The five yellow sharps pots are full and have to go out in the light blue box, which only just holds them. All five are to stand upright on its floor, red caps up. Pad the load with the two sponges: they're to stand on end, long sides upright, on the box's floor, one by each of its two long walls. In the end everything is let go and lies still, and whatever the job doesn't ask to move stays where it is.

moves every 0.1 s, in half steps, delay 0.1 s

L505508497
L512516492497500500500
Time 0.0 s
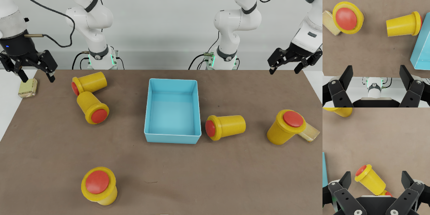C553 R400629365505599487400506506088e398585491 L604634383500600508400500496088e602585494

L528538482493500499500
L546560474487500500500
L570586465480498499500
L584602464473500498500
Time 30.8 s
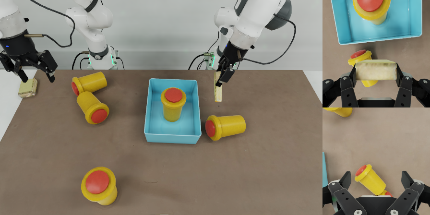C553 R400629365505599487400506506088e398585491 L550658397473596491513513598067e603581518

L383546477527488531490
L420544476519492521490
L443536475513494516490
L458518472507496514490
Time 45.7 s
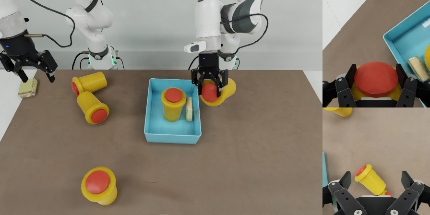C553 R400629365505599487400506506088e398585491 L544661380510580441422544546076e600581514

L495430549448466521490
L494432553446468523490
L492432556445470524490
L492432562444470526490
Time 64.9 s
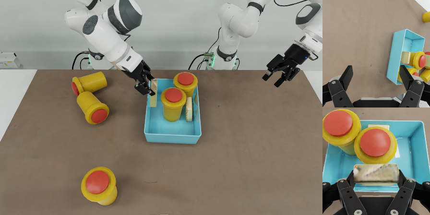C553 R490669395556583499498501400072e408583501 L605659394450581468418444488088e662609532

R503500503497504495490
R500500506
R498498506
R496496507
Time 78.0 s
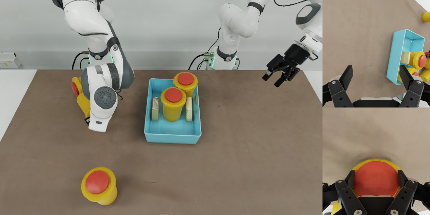C553 R426708385470588537422500437076e414602465 L605659394450581468418444488088e662609532

R501502498502500501460
R501502498502500501460
hold
hold
hold
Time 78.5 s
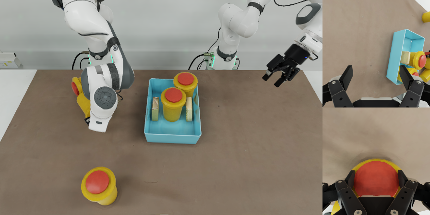C553 R426708385470588537422500437076e414602465 L605659394450581468418444488088e662609532

hold
R501490498
R501478498
R503442497497500495490
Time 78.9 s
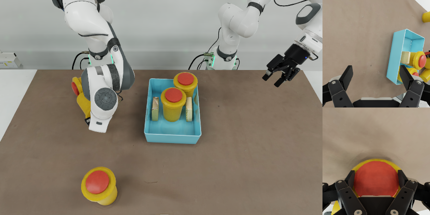C553 R426708385470587538422500437076e414602465 L605659394450581468418444488088e662609532

R505408497495498490490
R519364490491494479490
R532332488489490470490
R555320479487488457490
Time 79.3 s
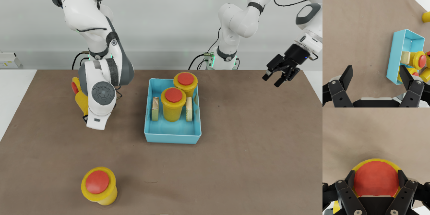C553 R427698382471589535423500436076e413601466 L605659394450581468418444488088e662609532

R574322471485486450490
R595340460482484448490
R609360449479482445490
R624380441477480444490
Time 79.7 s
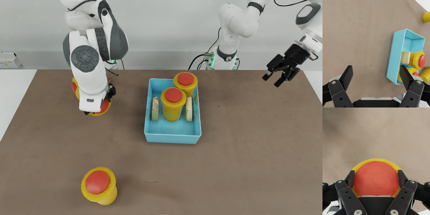C553 R438673376489596525428510432076e411596472 L605659394450581468418444488088e662609532

R634392436474478441490
R643404428470476440490
R648412422467476440490
R654422424466478442490
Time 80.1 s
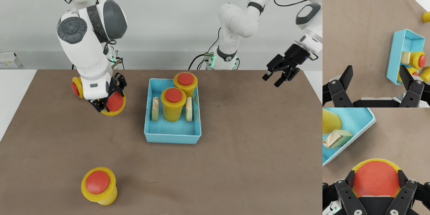C553 R457658367513598513439518423076e411596472 L605659394450581468418444488088e662609532

R659426425464478440490
R667432434463478442490
R668434441462480443490
R673442461460482448490
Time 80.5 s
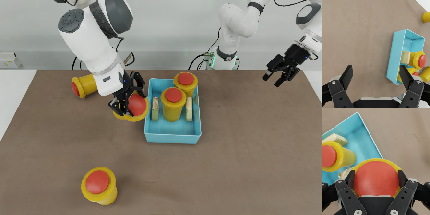C553 R480650357539592499452519414076e412598469 L605659394450581468418444488088e662609532

R675448476461484451490
R674462506462486455490
R670476532463488458490
R648496558466490463490
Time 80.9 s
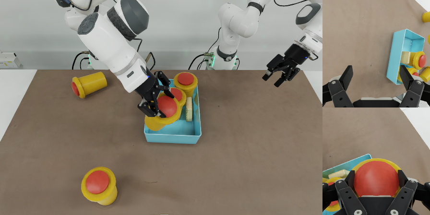C553 R507645352561578487464513408076e415599469 L605659394450581468418444488088e662609532

R624510577471494470490
R581522577476496479490
R547528572479500485490
R515522553485502490490
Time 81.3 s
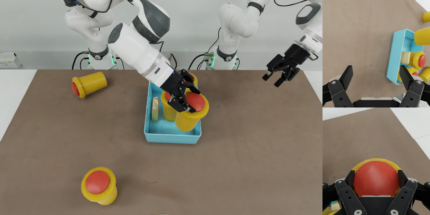C553 R530648361574565482471507405076e418598471 L605659394450581468418444488088e662609532

R496516536487504494490
R483502523491504498490
R480492514491504498490
R478484510494504498490
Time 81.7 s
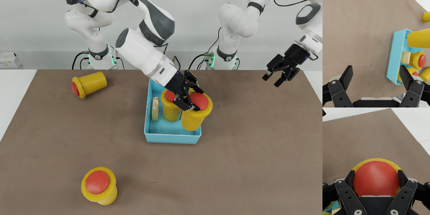C553 R534653365575563481472504404076e419597473 L605659394450581468418444488088e662609532

R479482509494506498490
R481482510494506498490
R482482511494504498490
R483486514496504499490
